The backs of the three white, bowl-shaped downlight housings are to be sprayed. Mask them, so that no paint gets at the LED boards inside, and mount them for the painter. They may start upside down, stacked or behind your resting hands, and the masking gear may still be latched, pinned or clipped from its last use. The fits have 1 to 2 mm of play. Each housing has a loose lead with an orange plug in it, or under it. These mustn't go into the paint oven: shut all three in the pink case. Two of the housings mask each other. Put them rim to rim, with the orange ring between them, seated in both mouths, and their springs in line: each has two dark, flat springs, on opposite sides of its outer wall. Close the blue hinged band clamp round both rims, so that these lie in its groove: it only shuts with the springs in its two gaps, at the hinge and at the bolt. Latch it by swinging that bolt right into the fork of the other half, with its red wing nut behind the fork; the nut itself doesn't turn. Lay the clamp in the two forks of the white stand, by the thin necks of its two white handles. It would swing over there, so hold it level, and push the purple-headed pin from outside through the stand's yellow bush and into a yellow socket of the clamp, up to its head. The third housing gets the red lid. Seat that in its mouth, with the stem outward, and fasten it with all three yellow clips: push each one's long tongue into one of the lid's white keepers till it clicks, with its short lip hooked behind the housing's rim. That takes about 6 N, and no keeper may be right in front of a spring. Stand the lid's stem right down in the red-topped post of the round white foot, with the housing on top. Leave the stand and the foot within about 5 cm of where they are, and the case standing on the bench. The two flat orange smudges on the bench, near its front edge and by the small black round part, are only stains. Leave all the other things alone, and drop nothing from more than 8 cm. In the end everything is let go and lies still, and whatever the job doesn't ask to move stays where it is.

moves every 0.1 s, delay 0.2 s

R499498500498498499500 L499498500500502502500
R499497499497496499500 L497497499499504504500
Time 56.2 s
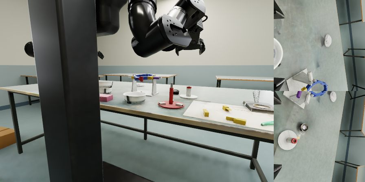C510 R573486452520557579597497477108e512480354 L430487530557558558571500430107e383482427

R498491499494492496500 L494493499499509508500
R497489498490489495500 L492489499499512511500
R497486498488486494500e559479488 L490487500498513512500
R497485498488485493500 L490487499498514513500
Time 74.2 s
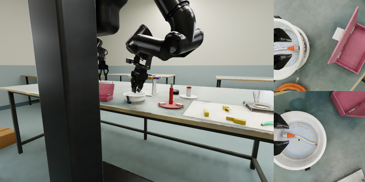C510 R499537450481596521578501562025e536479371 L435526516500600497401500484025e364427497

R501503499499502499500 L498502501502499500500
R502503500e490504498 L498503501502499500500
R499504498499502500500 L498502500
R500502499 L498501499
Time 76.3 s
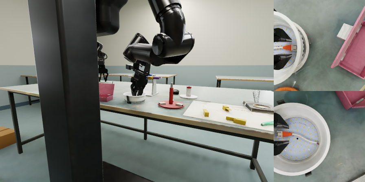C510 R498547451484597520580501561025e525482368 L434535517501600495402500482025e366429497

R499504502e486502494 L501505499
R498506498 L501505499498500500500
R499505499 L501505499
R499504501 L500505500
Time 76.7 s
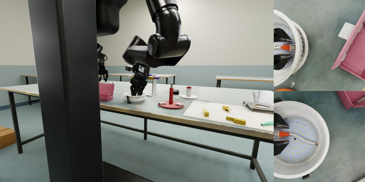C510 R498548451484597520579500561025e522482367 L434537516501600494402500482025e367430498

R499503500500500501475 L500503499499500500475
R499501500500500501475e495500497 L501502499499500500475
R499500500500500500485 L502501499500499500485
R499501499500500500488 L502501499500499500489
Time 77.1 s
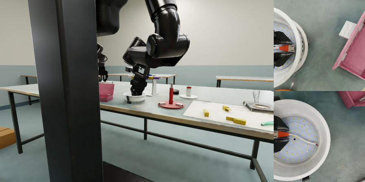C510 R498549452483596521579501561012e521483367 L434537516501600493402500482012e368431498

R500501499500499500488 L501501499500500500489
R500501500500499500488 L501501499499500500489
hold
hold
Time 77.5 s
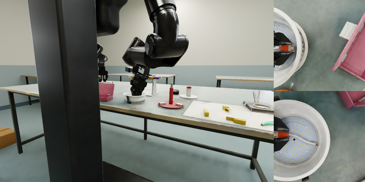C510 R498549452483596521579501561012e521483366 L434538517501600493402500481012e368431498

hold
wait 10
R500492499 L501496499
R500484499 L501492499
R494472504502498501490 L501481500
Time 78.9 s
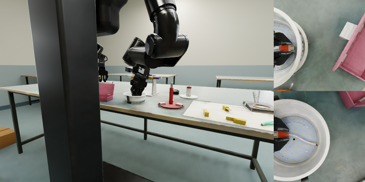C510 R498549451483597519579501561012e522483367 L434538516501600493402500481012e368430498

R488464507502495501490e506501511 L500472503
R477470510504489502490e500502511 L500471503502498499490
R467481512505485503490 L498474502502496499490
R476489508503489503490 L498483501501496500490
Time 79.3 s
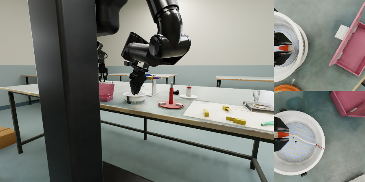C510 R493538452480596520574501567012e524482370 L434529516501600493402500480012e365428497

R476491509503489502490 L496487502501494500490
R469492510504486503490e489503506 L493488500502492500490
R473494509503489503490e487503503 L494490501502494500490
R474497507502490503490 L494491500501494500490
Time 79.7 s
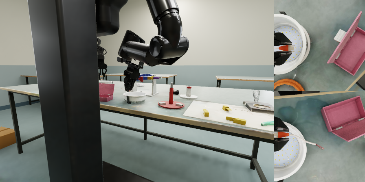C510 R482535455473594519559500580012e524483373 L431524516501600494404500472012e361425494

R469498509503486503490 L491490500501491500490
R474497508503488503490 L492491500501493500490
R475499509504489503490 L492494499501494501490
R469501511504486503490 L489495499502492501490
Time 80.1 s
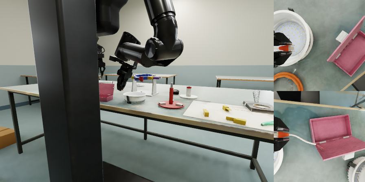C510 R470534458465592517544500590012e521484377 L428521515502600496408500462012e356423491

R474500508503489502490e500501516 L491496499501493500490
R476502509503489502490 L491499498501493500490
R474504509503487503490 L490501498501492500490
R475504509503489503490 L490501497501493501490
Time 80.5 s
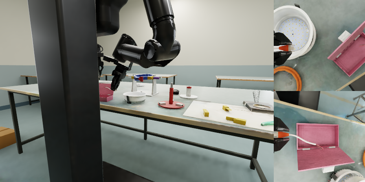C510 R459536461459590513527498596012e520484381 L425520515502600498412501452012e354422489

R481504508503491502490 L492503497501495501490
R484505506503492501490 L494503498501496500490
R487504506502493501490e504499514 L494503499500496500490
R489502505502494502490e505498514 L495502499500496500490
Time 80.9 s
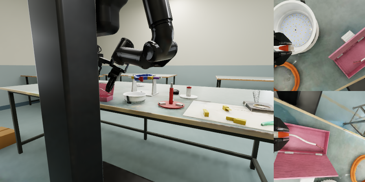C510 R453539463456589511515496599012e520484386 L422521514501600499416501446012e352422487

R492501506502495501490 L496502499500497500490
R494502504501497500490 L497502499500498500490
R495500503 L498501500
R496500503502498501490 L497501500500498501490
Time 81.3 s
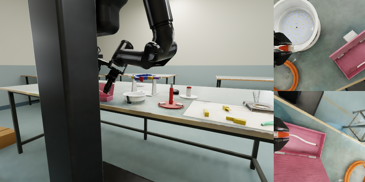C510 R449540464454588508509495600012e521484389 L421522514501600500418501443012e351422487

R496501503502497501490e506498507 L497501500
R497502503501497501490e506498509 L498501499500498500490
R498502503501497500490 L498501498
R497502502 L498501499
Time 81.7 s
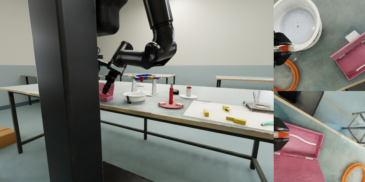C510 R448541464453588507505494600012e521484391 L420522514501600500419501441012e351422486

R497500502
R497498502
R498497502
R498497502
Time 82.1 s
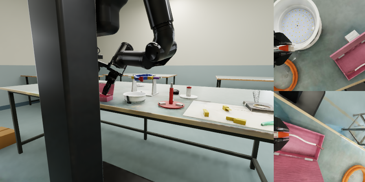C510 R447542464453588507504494600012e522484392 L420523514501600500419501441012e351422486

R499497502
R499497502
R498498502
R498498502
R499498501
R499498501
R499498501
R499498501
R499498501
R499498501
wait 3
R500502501501499500490
R500504501
R501509501
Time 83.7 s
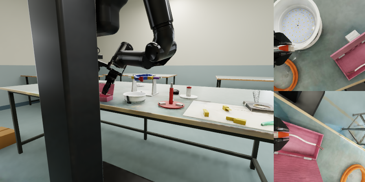C510 R447542465452588508503493600012e522484392 L419523514501600500419501441012e351422486

R501510501500499500490
R501509501
R501507502500499500490e506498507
R501504501e506498507
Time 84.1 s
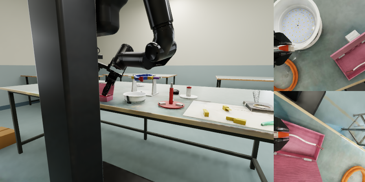C510 R447545465452587507502492600012e522483393 L419523514501600500419501441012e351422486

R503505501
R501506500500499500490
R501507500
R501506500
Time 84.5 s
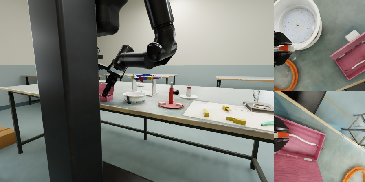C510 R447547465452587507501492600012e523483394 L419523514501600500419501441012e351422486

R501504500
R500502500e505498505
R500501500500499500514e505498505
R502501500500499499507
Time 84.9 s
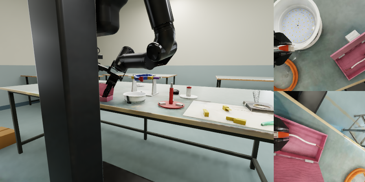C510 R446548465451587507501492600012e523483395 L419523514501600500419501441012e351422486

R501501500500500500505
hold
hold
R501501499
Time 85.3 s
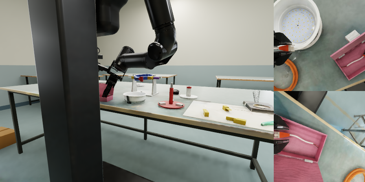C510 R447548466452587507500492600019e524482396 L419523514501600500419501441012e351422486

R501501499
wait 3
R501495500 L502499497500499500490
R501489500 L503499495500498500490
R504477498500501499500 L508497489500497500490
R509469497500502498500 L511496484500496500490
R518475491499503497506 L513496481500497500490
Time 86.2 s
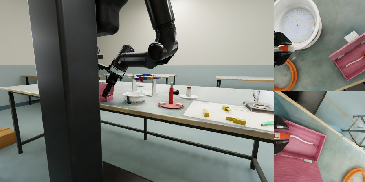C510 R448544465452588506501493600019e526482395 L420522512500600501422501438012e351422486

R526485485499504496506 L511497482499498500490
R526491484498504496505 L510498485499498500490
R525494482498503496500 L509499487499498500490
R528495482498504496500 L509499486499498500490
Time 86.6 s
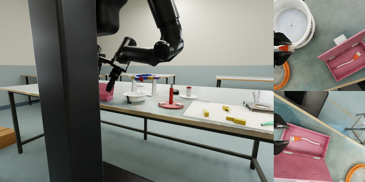C510 R458536459458590507507495600025e532481390 L425521506501600501425501434012e353423488

R532497480497504496500 L509499485500497500490
R520498487499503498500 L507499489
R521498488499503497500 L507500489499499500490
R526497484498504496500 L508500489499498500490
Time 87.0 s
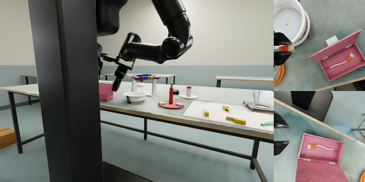C510 R468535454462592507511497599025e538479384 L427520502500600501427501431012e355425489

R532497481498505496500 L510499486500498499490
R520498487499503498500 L507499490
R520498487498503497500 L507500490499499500490
R526497485498504496500 L508500489499498500490
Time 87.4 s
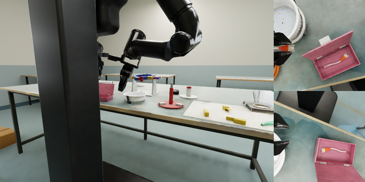C510 R479534447467594506517499599025e545475378 L429520498500600500430501428012e357427491

R532498481498504496500 L511500487500498499490
R521499487499503497500 L508500491
R521499487498503497500 L507500490500498500490
R526498484498504497500 L508500489
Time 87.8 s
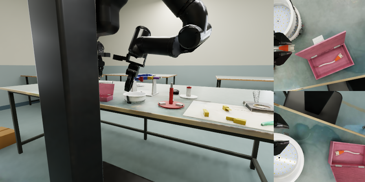C510 R489533441472596505522501598025e550471372 L432520494501600501433501426012e360430493

R533499481498505496500 L511500485499498500490
R521499487499503497500 L507500490
R520499487498503497500 L508501491500499499490
R526498484498504496500 L508501490500497499490
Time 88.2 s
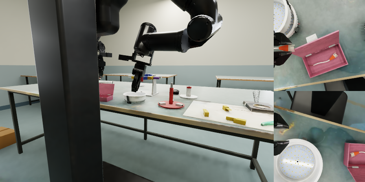C510 R499533434477597504527502596025e555466365 L435521490500600500435500424012e364433495

R533499481498505496500 L510501486
R521499487498503498500 L507501491500499500490
R521500487498503497500 L507502490500498500490
R526499484498504496500 L509502489500497500490
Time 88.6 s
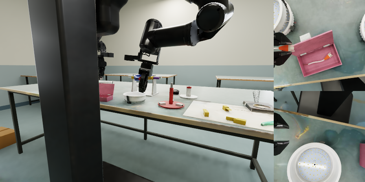C510 R509533428482598503532503595025e559459360 L437521487500600500438500422012e368437496

R533500480498505495500 L510502486499498499490
R521499488499503497500 L507501491
R521500487498503498500 L506502491500498500490
R526500484498504497500 L508502489500497500490
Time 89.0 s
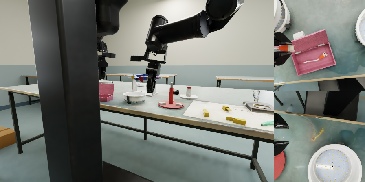C510 R518533423487599502537503593025e562453355 L439522483501600500440500420012e371441496

R534500481498505495500 L511503485499498499490
R520500487498503497500 L507502491
R521500487498503497500 L507502491500498500490
R526501484498504497500 L508503490500497500490
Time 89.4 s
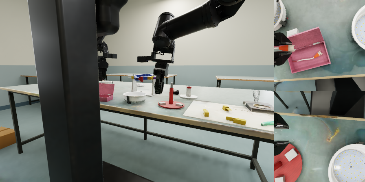C510 R529533417491600500542504591025e566445351 L442523479501600500443500418012e374446495

R534500480498505495500 L507506484500496501490
R522500487498503497500 L502506484499497502490e503536472
R521500487498502497500 L503507482499497502490e506532474
R527502484498504496500 L505509481499497501490e508528478
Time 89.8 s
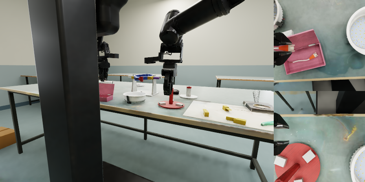C510 R539533411496600497547504588025e569436349 L445523478502600501446502416012e375455489

R534502480497505495500 L506509484499496501490
R522501486498503497500 L504505491
R523501487498503497500 L505506492499498500490
R527502483498504497500 L506506492499497499490
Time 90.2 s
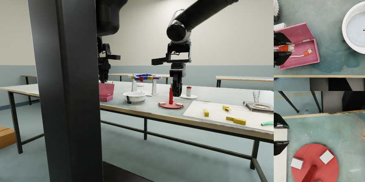C510 R549534404500600495553504585025e572425349 L447526472500600501449501414012e378465480

R535502481498504495500 L507507490499497500490
R523501487498502496500 L504505493
R522501486498503497500 L503508496500498500490
R527503483498504497500 L502511498500497499490e499509486
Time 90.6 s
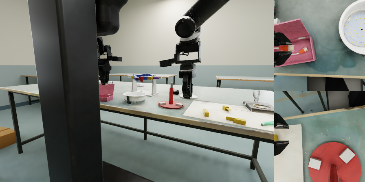C510 R559534398505600493557503582025e575416351 L449529469500600500452500412012e379469476

R536503479497504495500 L502513496499496500490e499509485
R522502487498503496500 L501508497
R522502487498503496500 L502508499500498500490
R527503485498504497500e503488507 L501511500500498499490
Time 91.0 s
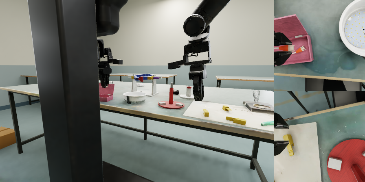C510 R569535392509599490561503579025e576411353 L449533469500600500455500410012e379471473

R533503481497505496500e503487508 L501513498500497500490
R523502487498503496500 L501509498
R517504488498503497500 L502508499500498499490
R517505489498503498500 L501508500
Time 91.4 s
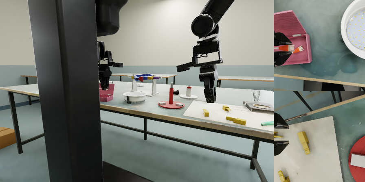C510 R579536386513598487565502576025e577408355 L449537468500600500458500409012e379472470

R516505489498503498500 L501507499499498500490
R511505491499502498500 L501506499
R509504492 L501505500
R507504493499502499500 L501504500500499500490
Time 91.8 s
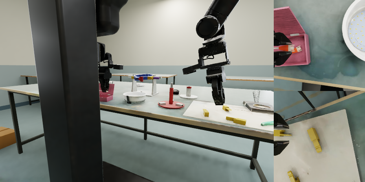C510 R585538383516597484568501573025e577408355 L449540469500600500460500408012e378474467

R506502495 L502502499
R503503497 L502502499
R503504498 L501502500500499499490
R503504497499501499500 L501502499
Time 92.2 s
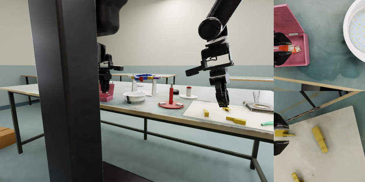C510 R588539381517597483569501572025e577409354 L449542469500600500461500408012e378474466

R502504498 L501502499
R503504499 L502502499
R503504498500501499500 L502502500e503500502
R501502499
